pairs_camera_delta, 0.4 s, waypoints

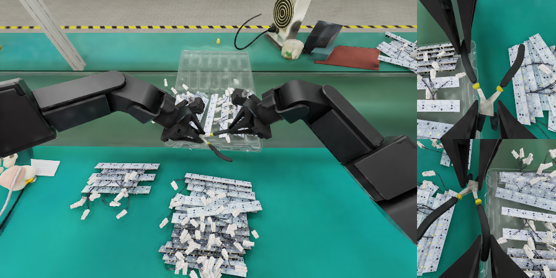R 67 -26 505, -70 35 63, 2 -87 50, 11. L -24 -7 499, 71 46 54, -18 85 -49, 24. Base. Camera 544, -1 -50 -87

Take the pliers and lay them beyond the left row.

R: position x=+0 y=+0 z=+0 rotation rx=+0.0 ry=-0.1 rz=-0.2 grip=+29 | L: position x=-2 y=-2 z=+3 rotation rx=-0.2 ry=-0.4 rz=-0.3 grip=-24 | base forward=+0 left=+0 turn_left=+0.0
